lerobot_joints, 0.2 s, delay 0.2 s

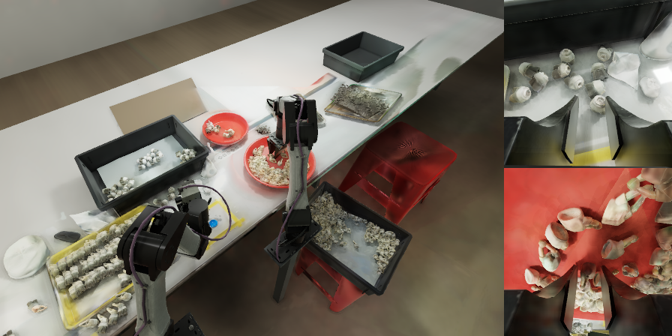R joints -38 123 93 -60 0 57, 323 -464 19, 0 1 -100, -100 9 0, 28. L joints -54 117 38 66 -40 -7, 344 -45 42, 96 -23 -17, -23 -97 -2, 32. Camera -211 120 837, 50 -42 -76, -65 -76 0
{"right_j1.pos": -38.2, "right_j2.pos": 123.2, "right_j3.pos": 93.0, "right_j4.pos": -60.2, "right_j5.pos": -0.3, "right_j6.pos": 57.0, "right_grip.pos": 32, "left_j1.pos": -54.1, "left_j2.pos": 116.9, "left_j3.pos": 38.3, "left_j4.pos": 65.8, "left_j5.pos": -40.1, "left_j6.pos": -6.9, "left_grip.pos": 36}

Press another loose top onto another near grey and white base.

{"right_j1.pos": -38.2, "right_j2.pos": 123.2, "right_j3.pos": 93.0, "right_j4.pos": -60.2, "right_j5.pos": -0.3, "right_j6.pos": 57.0, "right_grip.pos": 30, "left_j1.pos": -55.0, "left_j2.pos": 120.8, "left_j3.pos": 39.0, "left_j4.pos": 74.8, "left_j5.pos": -39.6, "left_j6.pos": -6.7, "left_grip.pos": 35}
